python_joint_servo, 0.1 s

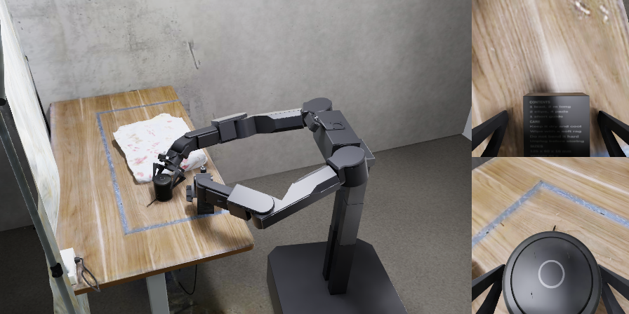R joints -75 15 68 -40 -68 26 39, 819 -58 78, 52 59 -62, 74 -67 -2, 99. L joints 74 -16 -74 55 71 -57 -65, 649 14 27, -2 -42 -91, -100 6 -1, 99. Torso joints 100. Base. Camera 713 1508 1263, -11 -82 -56, -99 13 0
right.servo_j([-1.309, 0.265, 1.178, -0.690, -1.187, 0.460, 0.687])
right.gripper.move(0.099)
left.servo_j([1.294, -0.276, -1.288, 0.962, 1.236, -0.989, -1.142])
left.gripper.move(0.099)
torso.move(0.100)
base.move(0.000, 0.000, 0.000)

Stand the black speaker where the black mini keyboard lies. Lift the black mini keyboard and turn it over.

right.servo_j([-1.311, 0.265, 1.181, -0.690, -1.187, 0.460, 0.687])
left.servo_j([1.285, -0.276, -1.288, 0.962, 1.236, -0.988, -1.142])
base.move(0.000, 0.000, 0.001)
